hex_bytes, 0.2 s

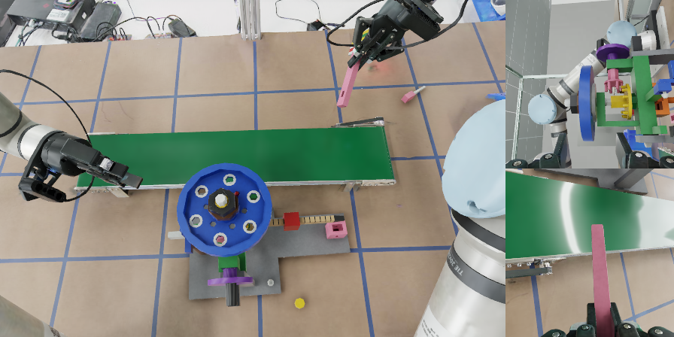R 209 596 523, -54 80 -28, -84 -52 14, 15. L -243 518 219, 92 -10 -38, 11 99 1, 48. Camera 807, -4 91 41, 100 5 0

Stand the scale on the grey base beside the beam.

9DE83075778A79C4D4FFF800800800800800800729
